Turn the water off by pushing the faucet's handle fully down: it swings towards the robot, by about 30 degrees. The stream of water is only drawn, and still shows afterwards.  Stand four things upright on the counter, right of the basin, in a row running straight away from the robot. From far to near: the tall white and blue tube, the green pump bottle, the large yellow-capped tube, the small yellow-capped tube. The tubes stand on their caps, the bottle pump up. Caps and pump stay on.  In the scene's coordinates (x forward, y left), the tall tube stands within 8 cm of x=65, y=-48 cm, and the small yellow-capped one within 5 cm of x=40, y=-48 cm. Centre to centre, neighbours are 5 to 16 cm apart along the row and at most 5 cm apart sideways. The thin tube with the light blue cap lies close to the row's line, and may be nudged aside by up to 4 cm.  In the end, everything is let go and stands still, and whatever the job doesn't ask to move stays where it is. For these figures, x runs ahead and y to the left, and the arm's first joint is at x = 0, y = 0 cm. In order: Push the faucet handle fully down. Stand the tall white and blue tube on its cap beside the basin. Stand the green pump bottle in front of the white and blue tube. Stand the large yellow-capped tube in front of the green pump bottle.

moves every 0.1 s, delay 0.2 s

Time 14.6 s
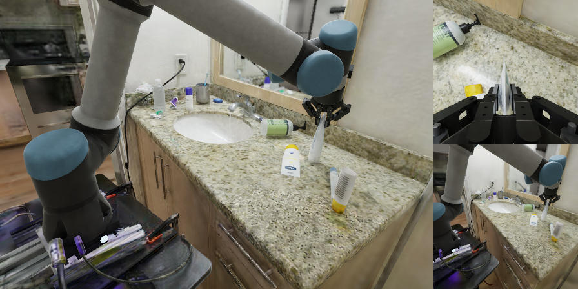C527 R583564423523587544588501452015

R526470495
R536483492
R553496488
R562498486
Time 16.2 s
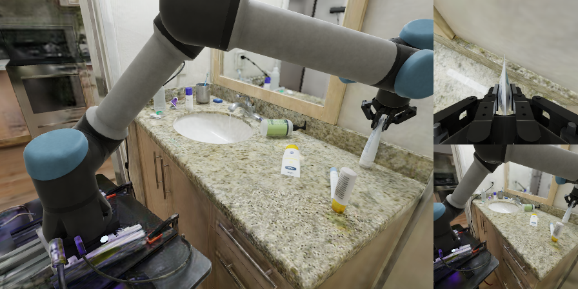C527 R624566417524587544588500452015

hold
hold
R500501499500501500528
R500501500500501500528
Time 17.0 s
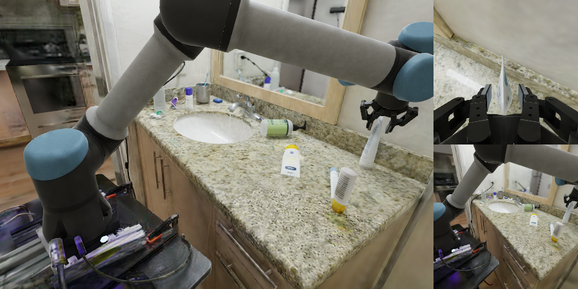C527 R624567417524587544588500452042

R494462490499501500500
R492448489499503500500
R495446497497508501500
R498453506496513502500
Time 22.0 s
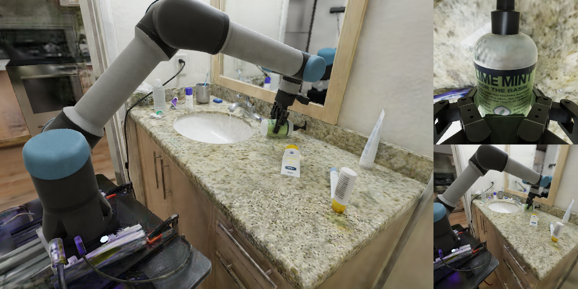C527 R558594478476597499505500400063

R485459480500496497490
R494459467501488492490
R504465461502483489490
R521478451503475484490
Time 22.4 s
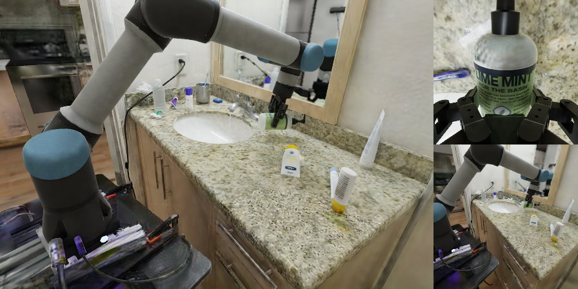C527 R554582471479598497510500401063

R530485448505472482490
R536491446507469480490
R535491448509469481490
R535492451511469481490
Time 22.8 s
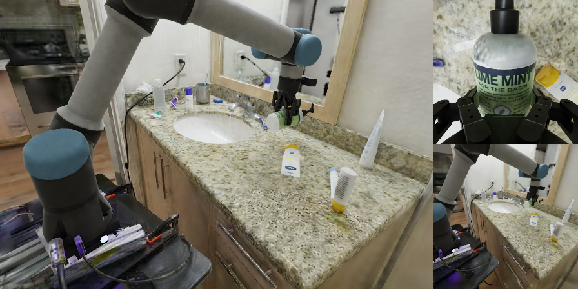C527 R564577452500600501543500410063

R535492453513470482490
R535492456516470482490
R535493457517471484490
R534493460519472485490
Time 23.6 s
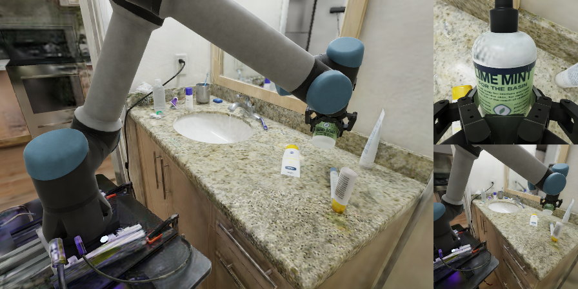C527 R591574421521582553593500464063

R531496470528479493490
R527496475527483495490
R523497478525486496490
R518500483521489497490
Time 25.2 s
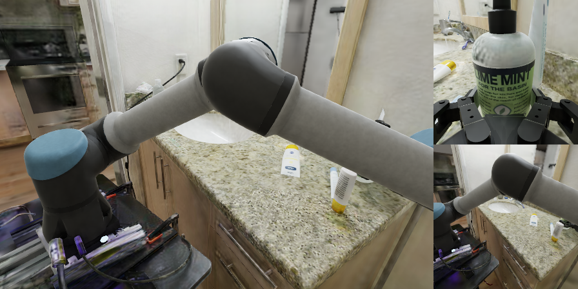C527 R611589402492524597600500509064

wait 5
R500501500500500500522
R500501500500500500522
R500501500500500500522
R500501500500500500516
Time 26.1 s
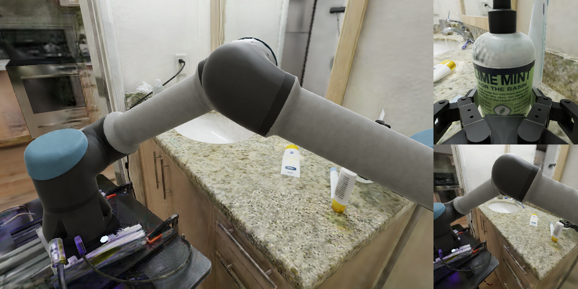C527 R612589402492524597600500509069

R500495493
R500490486
R497479473498500500500
R494472465495501500500
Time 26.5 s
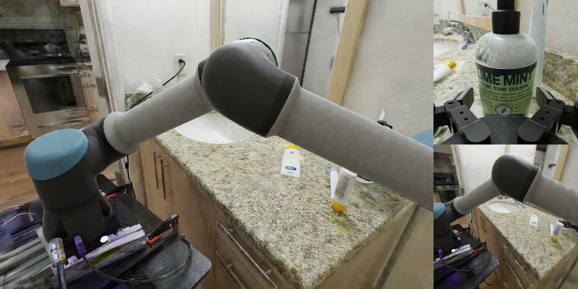C527 R612587400492524597600500509085

R481466464486502499500
R471465468479503499500
R459467483472504499500
R455471494470505499500
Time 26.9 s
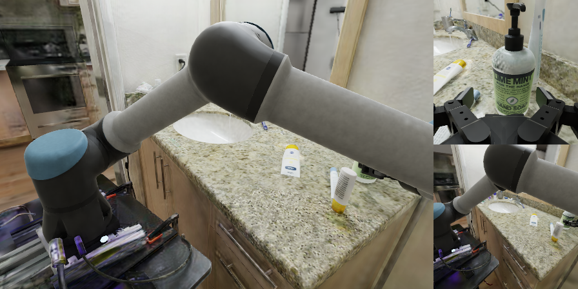C527 R606578388494538592600500507085

R449481517470508499500
R448488531472509500500
R450496546475511501500
R453499551477512502500
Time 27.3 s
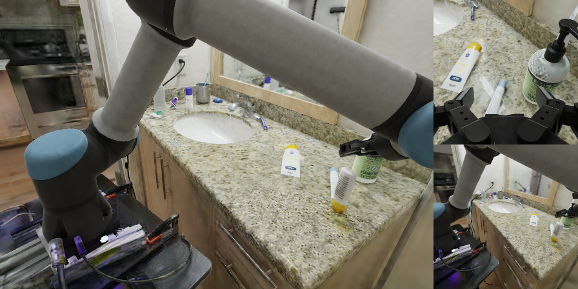C527 R588572390502569572600500498085

R457503553480514503489
R458504552481514503489
R466504543485513503490
R471502537487511503500
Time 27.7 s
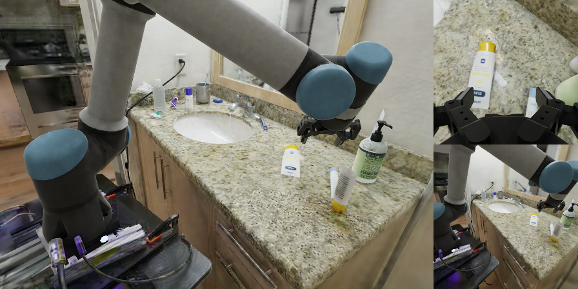C527 R571574408509586549598501481075

R482501525492507502500
R486499519494505501500
R494498509498502500500
R497497505
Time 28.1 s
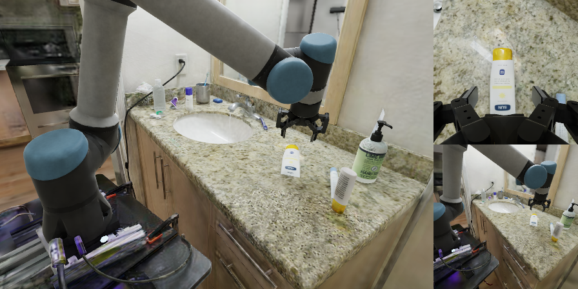C527 R563576418511592537596500471074

R499497501
R499497501
R500497501
R500497501
R500497500
R500498500
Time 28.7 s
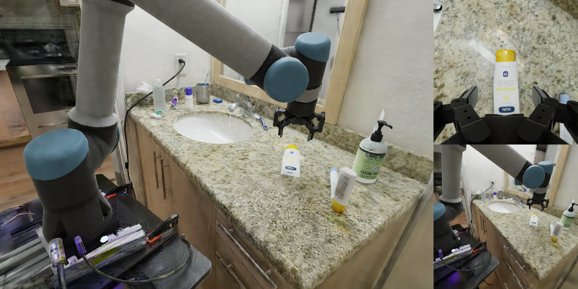C527 R562576419511593536595500470074

hold
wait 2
R501507503502500499500
R502515505504500499500
R503531509508499498500
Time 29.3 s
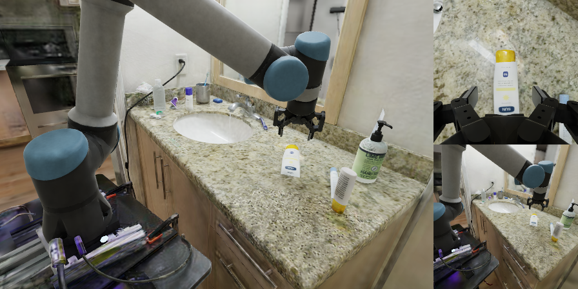C527 R562576419512592537595500470074

R504541510510499497500
R504543510510499497500
R504537509508499498500
R502528506505499499500
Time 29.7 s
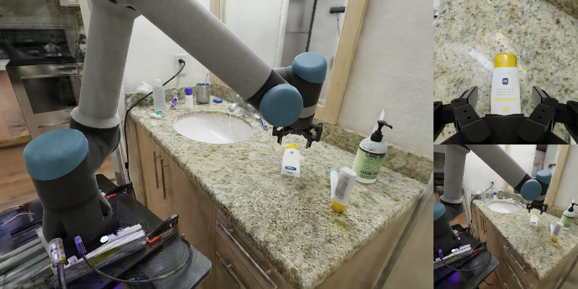C527 R563588423515587547596499471074

R501523505
R500515502
R500511501
R499506500500500501485
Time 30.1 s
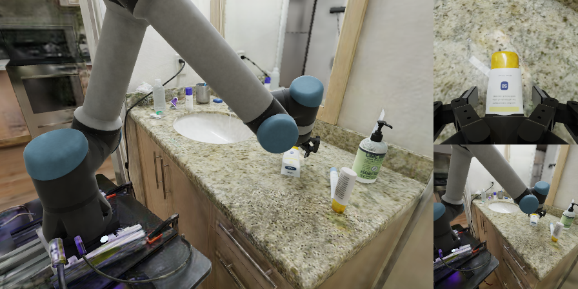C527 R564595425515585551596500472074

R499505500500500501485
R499504500500500500460
R499503500500500500460
R499503500500500500460
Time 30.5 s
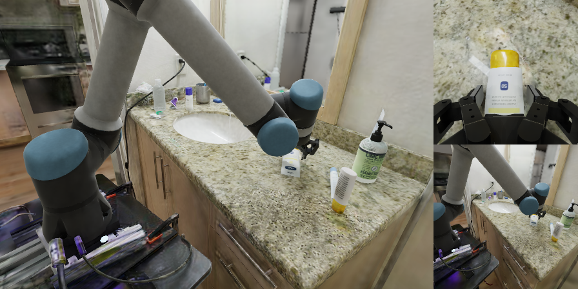C527 R564596425515585551596500472058

R499503500500500501460
R499503500500500501460
R498503500500500501460
R498503500500500501460
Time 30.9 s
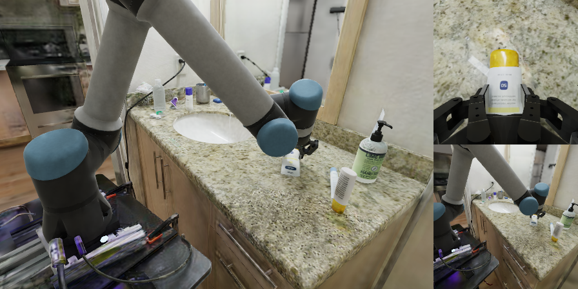C527 R565596425516585551596499472042

R499503500
R499503500
R499503500
R498494499
R498485499
R499471496497498501490
R501463493494496502490
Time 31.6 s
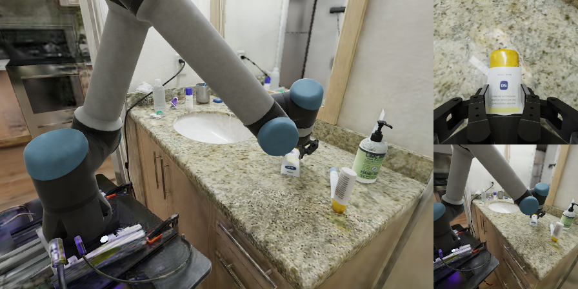C527 R564594425515585551596500472042

R503467485487491503490
R504477480483487504490
R506491472476482504490
R506498468473480504490
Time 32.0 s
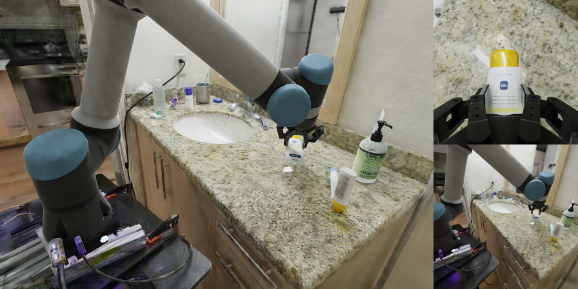C527 R565583421507591540598500481042

R508503466470479502490
R510502466470479500490
R512499467470479498490
R513497467470479497490
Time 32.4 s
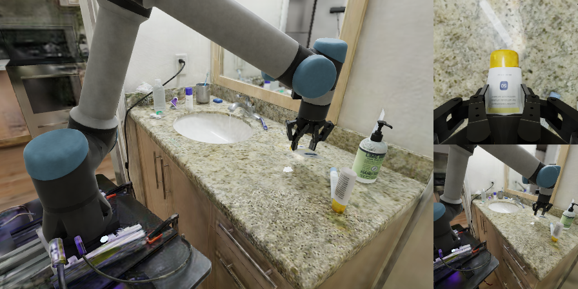C527 R568583409500600505600500507042

R515495468471479495490
R517493468471479493490
R520491469471480490490
R520489470471481489490
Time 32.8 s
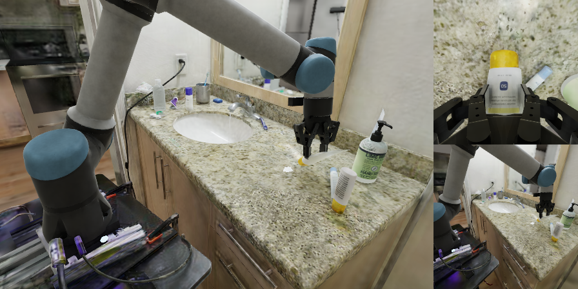C527 R574581397511595469594500534042

R523487472471482486490
R524486473471483485490
R524487477474486484490
R523489480476488485490
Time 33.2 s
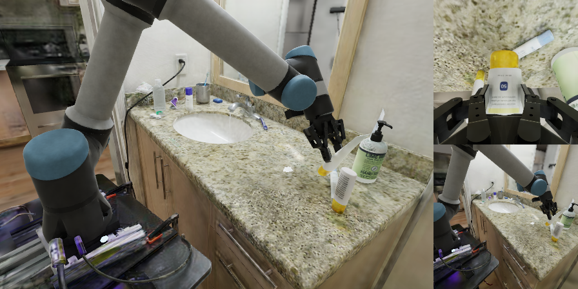C527 R583575386538573444584499555041

R519502486481491488490
R515515489485493490490
R509528493491496494490
R505534496495497496490
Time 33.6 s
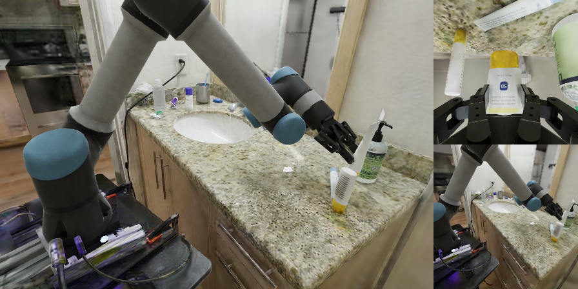C527 R591574381557549434576500565041

R501529498
R500520499
R499512498
R500511498
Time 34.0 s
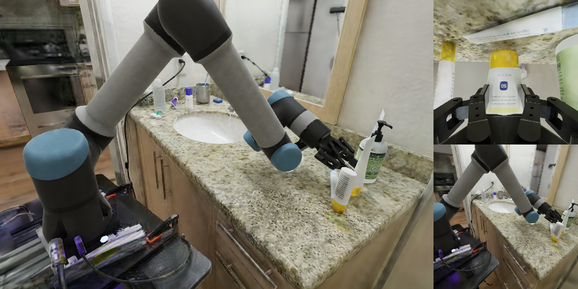C527 R592583380561544434574499567041

R500507499
R500504499
R499502499
R499502499
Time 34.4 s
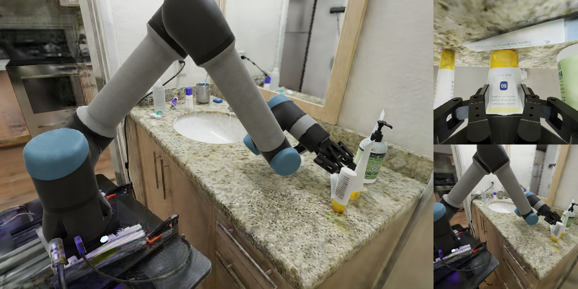C527 R592585380561544434574500567041

R500502499
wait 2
R499502499
hold
R499502499500501501529
R500501500500501501529
R500501500500500501529
R500500500499500500521
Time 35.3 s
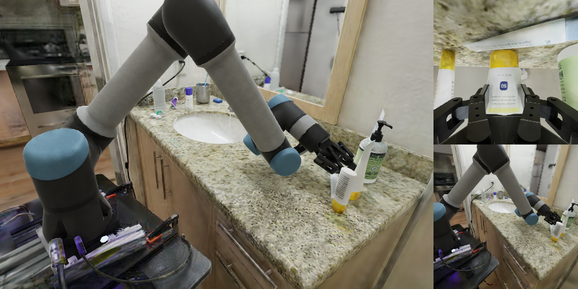C527 R592585379560544433575500567049

R495494505500500500509
R491487510
R483472522
R477462529
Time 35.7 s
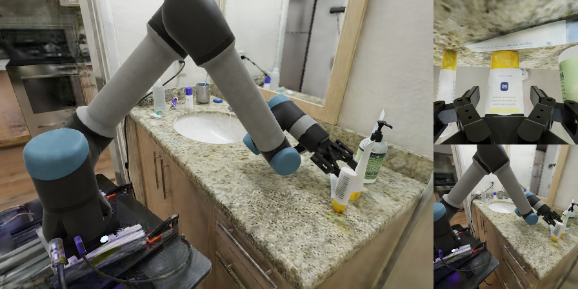C527 R591584381560545433575500567070

R470453537
R468452539
R471457535500500499515
R475463529500500499515
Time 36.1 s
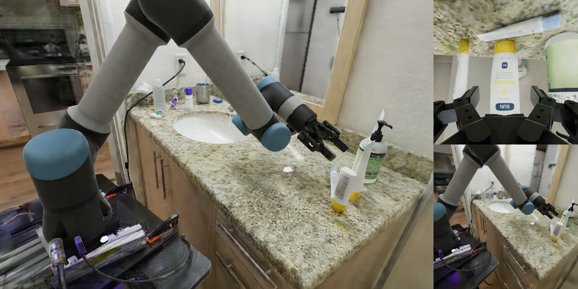C527 R581570392559545433575501567070

R483475520500500500514
R488481514
R494490506
R497493503
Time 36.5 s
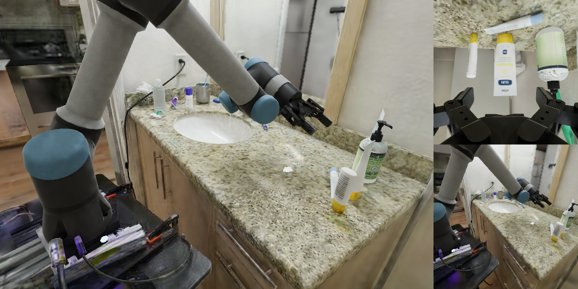C527 R573561400559545433575501567085

R499497501
R500497501
R500497501
R500497501
R500497500
hold
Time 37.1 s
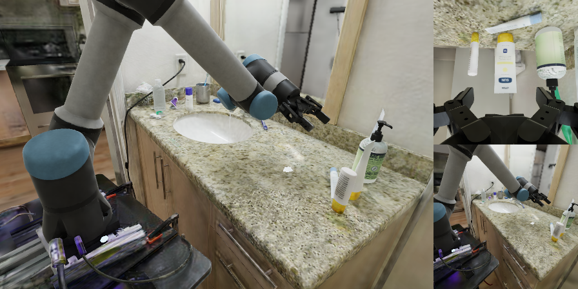C527 R573559401559545433575501567085

hold
hold
hold
hold
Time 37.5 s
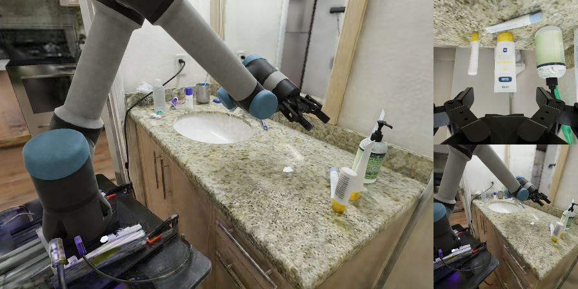C527 R573559401559545433575501567085

hold
hold
hold
hold
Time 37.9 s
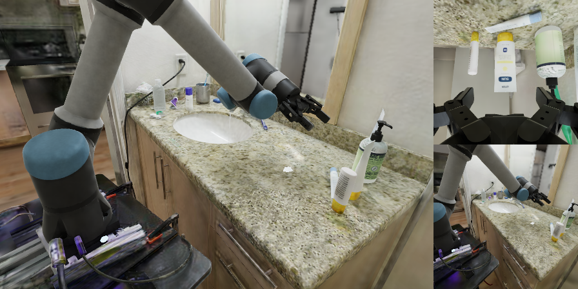C527 R573559401559545433575501567085

hold
hold
hold
hold
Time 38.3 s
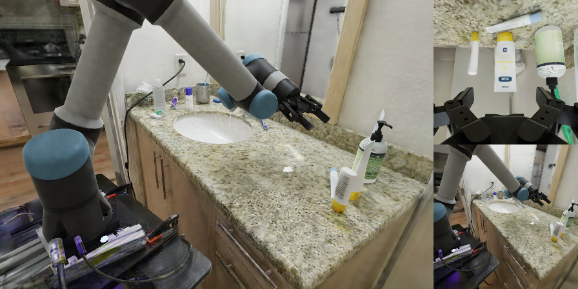C527 R573559401559545433575501567085

hold
hold
hold
hold
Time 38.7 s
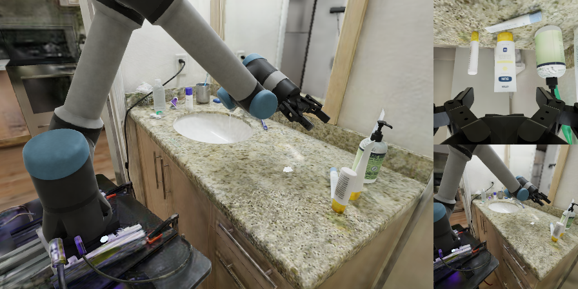C527 R573559401559545433575501567085

done
